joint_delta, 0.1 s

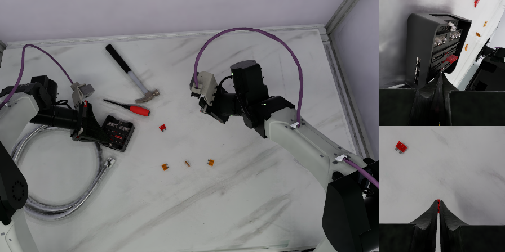R joints 17 112 78 -13 -33 -38, 442 -85 76, 36 70 -62, 91 -40 9, 4. L joints 4 138 104 -68 54 13, 393 203 34, -5 -82 -57, -1 -57 82, 0. Camera 142 -10 763, 34 -4 -94, -8 -100 1

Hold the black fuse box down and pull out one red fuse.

R496522487474498492496
